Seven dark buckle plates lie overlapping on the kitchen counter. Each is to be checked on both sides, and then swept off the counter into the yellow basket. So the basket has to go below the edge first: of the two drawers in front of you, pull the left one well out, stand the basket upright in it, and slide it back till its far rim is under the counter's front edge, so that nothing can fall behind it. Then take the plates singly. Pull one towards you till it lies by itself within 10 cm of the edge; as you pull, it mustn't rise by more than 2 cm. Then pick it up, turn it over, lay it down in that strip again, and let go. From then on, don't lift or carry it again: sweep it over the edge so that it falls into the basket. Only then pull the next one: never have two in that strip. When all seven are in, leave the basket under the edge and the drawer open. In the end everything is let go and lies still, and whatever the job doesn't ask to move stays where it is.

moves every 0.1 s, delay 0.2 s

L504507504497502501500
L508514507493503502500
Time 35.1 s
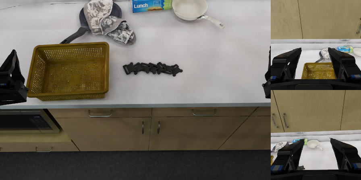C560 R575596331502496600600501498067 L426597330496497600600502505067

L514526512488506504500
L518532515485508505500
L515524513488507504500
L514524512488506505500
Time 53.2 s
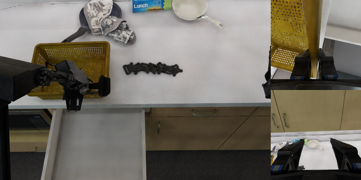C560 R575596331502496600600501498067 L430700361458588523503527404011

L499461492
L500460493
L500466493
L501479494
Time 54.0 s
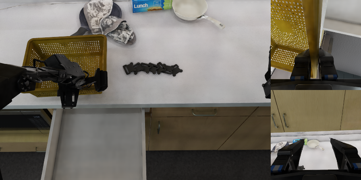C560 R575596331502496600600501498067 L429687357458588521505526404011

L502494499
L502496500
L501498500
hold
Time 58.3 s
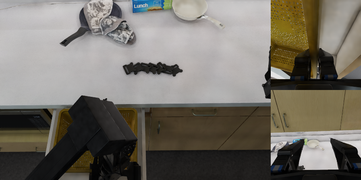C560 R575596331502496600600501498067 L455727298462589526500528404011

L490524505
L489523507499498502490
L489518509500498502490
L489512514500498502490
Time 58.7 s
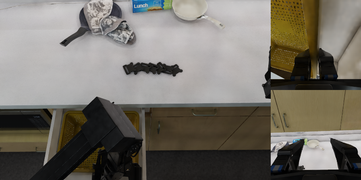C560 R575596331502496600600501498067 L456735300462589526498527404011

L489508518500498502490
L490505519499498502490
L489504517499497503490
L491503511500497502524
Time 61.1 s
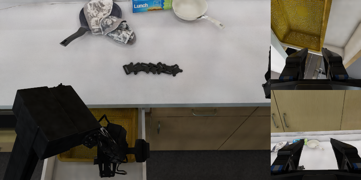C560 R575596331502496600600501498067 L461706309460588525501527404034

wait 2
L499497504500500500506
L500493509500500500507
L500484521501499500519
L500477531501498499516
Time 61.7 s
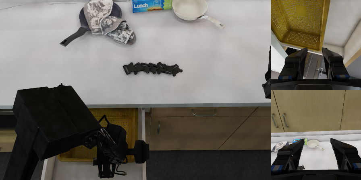C560 R575596331502496600600501498067 L460706309460588524499526404037

L501481528502497498509
L500490518501494496500
L500499510500493493500
L498503509500488489500
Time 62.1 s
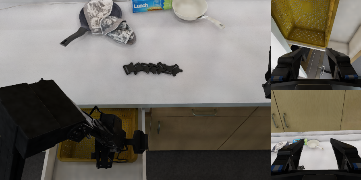C560 R575596331502496600600501498067 L459701315458588523499525403054

L495504509500485486500
L492504508500482485500
L491504509500482484500
L492502509501482484500
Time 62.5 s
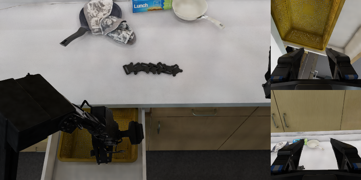C560 R575596331502496600600501498067 L458702316466593518514523404054

L492501511502482484500
L492499512503482484500
L491499514504482485500
L491497515505482485500
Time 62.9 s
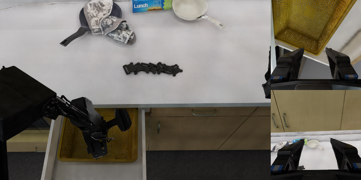C560 R575596331502496600600501498067 L455703318480597513537519409054

L491496516506482485500
R497509504498498499500 L490494518507481485500
R494519508496497499500 L488494519507481486500
R491530513494495498500 L487493518507483488500
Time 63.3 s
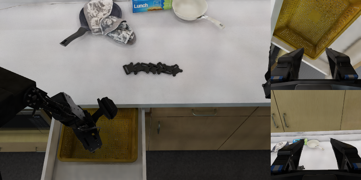C560 R575596331501496600600501499067 L452703322494599515557515419054

R488535515492494497500 L488493517507485490500
R488536515492493497500 L489493516507487491500
R487537515492493498500 L488492517508488492500
R488537515492493498500 L486491517508487492500
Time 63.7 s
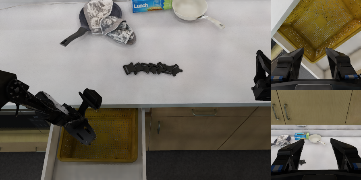C560 R572606335496504600600499504067 L448702326504598521573512432054

R487537515492493498500 L485491517508487492500
R487536515493493498500 L484490517508487492505
R488536515493493498500 L483489517509487492505
R487534515493493498500 L483489516509488493500
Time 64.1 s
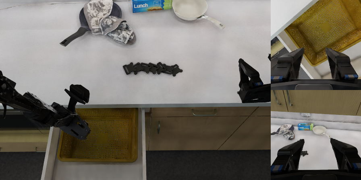C560 R568620340488515598599497513067 L444699330509595529582510444055

R487532516494493498500 L481489517509487494500
R487530518494493498500 L480489516509487494500
R487529518495493497500 L479488516509487494500
R486529518495493497500 L477487515509487495500
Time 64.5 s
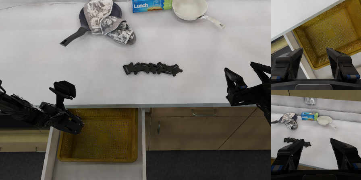C560 R564635345481526595598496520067 L439697334512591539590507456058

R485530518495492498500 L476486515510486495500
R484529517494492498500 L476486515510487495500
R485529517494492498495 L474486514511487496500
R484530518494492498495 L472486513511487496500
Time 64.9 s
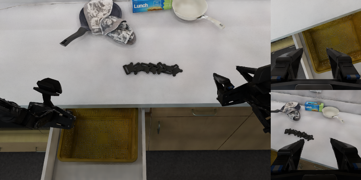C560 R561648350475536590596495528067 L432693338511587549595505470058

R484530517495492498500 L473485513511487497500
R484530518495492498500 L471484511510487497500
R484529518495492498500 L470484510510487498500
R484529518495492498500 L469484509511487498500
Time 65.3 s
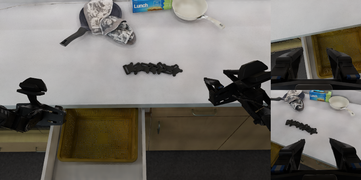C560 R557661355469546583593496537063 L424689341507581559599503484058

R484530517494492498500 L468483508511486498500
R484530518494493498500 L467482507511487499500
R484529518494493498500 L467482506511487499500
R486528520495494498500 L466482504511487500500
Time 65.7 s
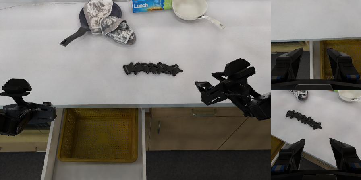C560 R553674361464554576589497545063 L415685342500574567600502499058

R487527522497494498500 L464481503512486500500
R489526523498495499500 L465481502511487501500
R491523524499496500500 L473491505509490501500
R493517524 L481500508506493501500
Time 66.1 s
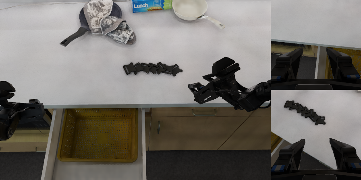C560 R549687366461561569586499551063 L405680343490566574599500513058

R495512523 L486506509504496501500
R496508520 L488507510503497501500
R496504517 L488505511504497501500
R497498513 L490502509503497501500
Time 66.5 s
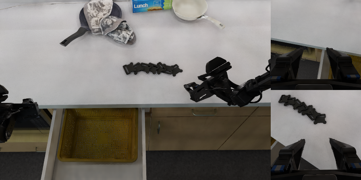C560 R548697372459563566585500553063 L401680344485562577598500520058

R497496512 L490501508503498501500
R497496512 L491500508503498501500
R497496512 L491501508503498501500
R497495512 L490500508503498501500
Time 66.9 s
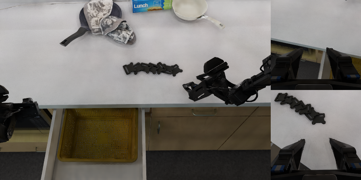C560 R548701375459563566585500553063 L400682345484561577598499521058

R497495512 L491501507502498501500
R497495512 L491501508502498501500
R498493511 L491500507502498501500
R498491509 L493499506
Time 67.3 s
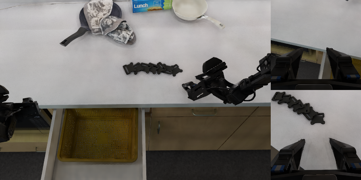C560 R548703377459563566585500553063 L399683346483561578597499523058

R498489508 L493498506
R497488508 L494498505
R497488507 L494498505
R498489507 L494498505
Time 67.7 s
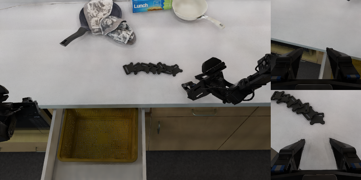C560 R548704378459563566585500553063 L398683346482561577597499523058

R498490506 L495498504
R498490505 L496499502
R498493504 L497500501
R499496502
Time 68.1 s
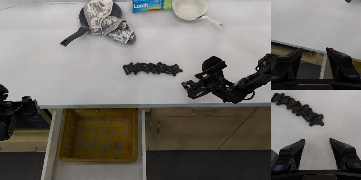C560 R547703379459562567585499553063 L398683347481559578597499523058

hold
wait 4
R489501501500501499500
R477501503500502498500
R465501505500503497500
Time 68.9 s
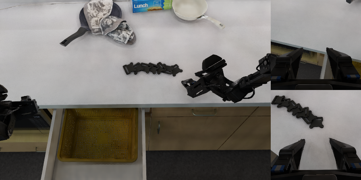C560 R547702379459561568585499552063 L397683348481559578597499524058

R459501506501504498500
R458502507501504498500
R473504504500503499500
R474507503499504498500
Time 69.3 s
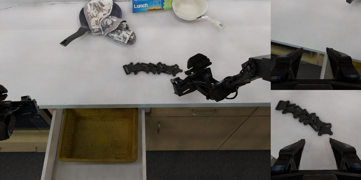C560 R535701381463561570587496550063 L397683348481559578597499524058

R473510504499505497500
R465511504499505497500
R471511500499503499500
R472510501499504499500
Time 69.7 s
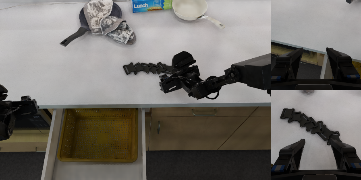C560 R524700384468561573589493545063 L397683348481559578597499524058

R472510504499505498500
R465511505499505497500
R471510501499503498500
R473510501499503499500
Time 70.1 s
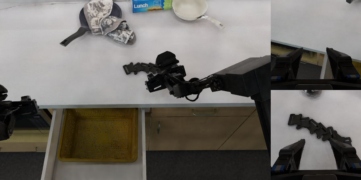C560 R513701386472561574591491541063 L397683348481559578597499524058

R476510503499504498500
R476509504499505498500
R476509501499504499500
R479509500
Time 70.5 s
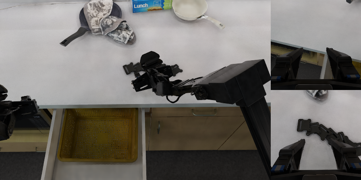C560 R503701387476561576592489538063 L397683348481559578597499524058

R486509501
R490509502499502499500
R492508502
R492507501
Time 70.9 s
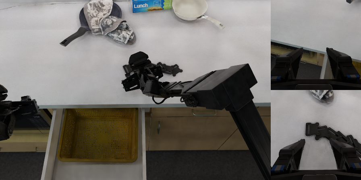C560 R495702388478560577593488535063 L397683348481559578597499524058

R491507500
R492507500499501499500
R492507500
R495507499
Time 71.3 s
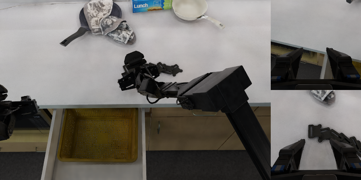C560 R492702388480561577593488534063 L397683348481559578597499524058

R498507499
R500507500
R501507500
R501507500
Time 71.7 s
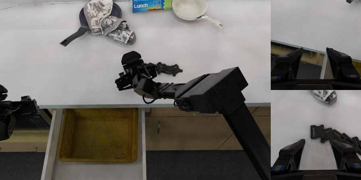C560 R491702388480561577594488533063 L397683348481559578597499524058

R501507499
R501505500
R500502500
hold
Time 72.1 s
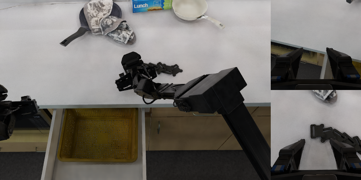C560 R491703388481561577594488533063 L397683348481559578597499524058

hold
hold
R499503508501499500500
R496504517503497501500
R496506524503496501500
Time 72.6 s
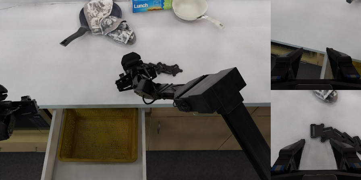C560 R490704388480561577593487534063 L397683348481559578597499524058

R497504527503496502500
R499504524503497502500
R499505518
R499507513
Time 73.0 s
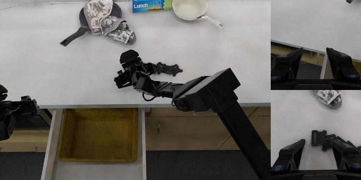C560 R488706395475558577591487539063 L397683348481559578597499524058

R499506508
R500505505
R502505503
R502506503
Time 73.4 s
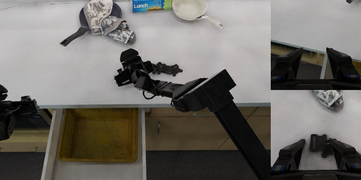C560 R487708399474557578591487540063 L397683348481559578597499524058

R503506502
R504508501
R505511499
R506510498
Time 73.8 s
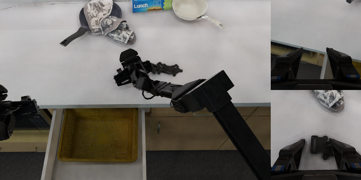C560 R486709400473556578591487540063 L397683348481559578597499524058

R506511497
R506511497
R506510497
R506511496
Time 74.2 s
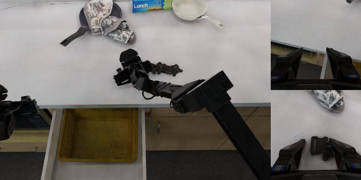C560 R486709400473555579591487540063 L397683348481559578597499524058

R506511496
R506511496
R506511496
R506511496
R506510497
R506510497
R506510497
R506510497
R506510497
R506510497
R506510497
R506510497
R506506496
R507503495
R507503495498501499469
R506502496498500499469
R505502498499500499480
R507502500499501499493
